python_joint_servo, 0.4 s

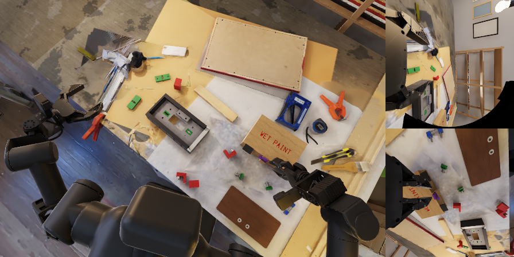R joints 17 -65 -27 -118 12 -36 80, 373 -316 122, 30 32 -90, 54 72 43, 31. L joints 18 20 59 -138 24 52 -60, 376 444 211, 91 -34 -26, -36 -93 -3, 108. Camera 158 -38 957, 27 9 -96, 36 -93 1
right.servo_j([0.301, -1.132, -0.477, -2.056, 0.206, -0.626, 1.391])
right.gripper.move(0.031)
left.servo_j([0.314, 0.357, 1.029, -2.401, 0.411, 0.907, -1.040])
left.gripper.move(0.108)

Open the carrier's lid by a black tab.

right.servo_j([0.453, -0.767, -0.736, -2.092, 0.293, -0.764, 1.306])
right.gripper.move(0.030)
